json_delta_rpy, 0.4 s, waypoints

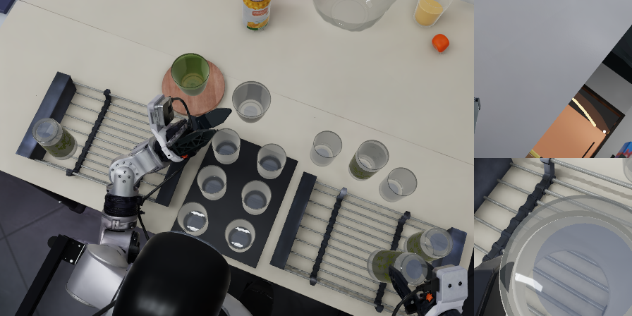R 217 -322 144, 62 57 -54, 54 -81 -24, 55. L 309 76 253, 47 -66 59, -77 1 64, 82. Camera 41 -69 1020, 27 11 -95, 38 -93 0

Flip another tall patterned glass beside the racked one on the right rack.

{"right": {"position": {"x": -16.3, "y": -31.8, "z": -0.5}, "rotation": {"roll": -17.0, "pitch": 1.0, "yaw": -3.1}, "grip": 0.18}, "left": {"position": {"x": -0.1, "y": -0.1, "z": 0.2}, "rotation": {"roll": 0.1, "pitch": -0.1, "yaw": 0.1}, "grip": 1.00}}
